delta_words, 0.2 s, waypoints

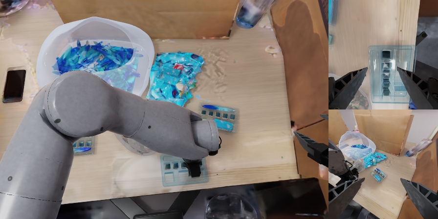R 345 518 193, -39 59 71, 87 -2 49, 82. L 84 807 175, 3 100 0, 9 0 -100, 70. Camera 848, 0 91 41, 100 0 0

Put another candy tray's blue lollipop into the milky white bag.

L left 2 up 13 tipaway 0 open 1
